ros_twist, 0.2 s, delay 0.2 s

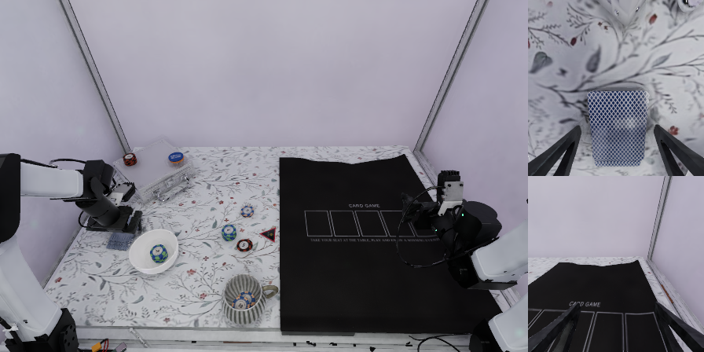R 378 -397 129, 99 7 -14, 6 -100 -2, 95. L 348 429 18, 26 -2 -97, -8 -100 0, 91. Camera -153 1 680, 74 3 -67, 2 -100 -2

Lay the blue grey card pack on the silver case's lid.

right_twist: {linear: {x: 0.000, y: 0.000, z: 0.000}, angular: {x: 0.00, y: 0.00, z: 0.00}}
right_gripper: {position: 0.095}
left_twist: {linear: {x: -0.004, y: -0.003, z: 0.001}, angular: {x: -0.01, y: 0.00, z: -0.04}}
left_gripper: {position: 0.053}
